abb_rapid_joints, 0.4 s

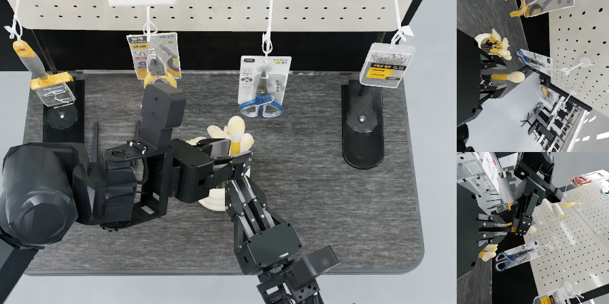R joints -4 -29 53 -98 -34 -27 -18, 451 -9 250, 87 47 15, 49 -82 -30, 12. L joints -29 28 -28 -110 84 61 25, 488 3 291, 49 -67 -55, -57 -73 38, 37. Camera 132 -9 1143, 39 2 -92, 5 -100 0
T_ROB_R: MoveAbsJ [-4.3,-28.8,52.9,-98.2,-34.4,-27.2,-18.1], vmax, fine, tool0;
T_ROB_R: g_MoveTo 12.2;
T_ROB_L: MoveAbsJ [-28.8,28.1,-27.8,-110.1,84.0,61.0,24.7], vmax, fine, tool0;
T_ROB_L: g_MoveTo 36.6;

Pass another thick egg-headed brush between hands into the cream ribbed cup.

T_ROB_R: g_MoveTo 0.0;
T_ROB_L: MoveAbsJ [-29.3,27.0,-28.9,-108.9,82.5,60.4,24.0], vmax, fine, tool0;
T_ROB_L: g_MoveTo 0.0;
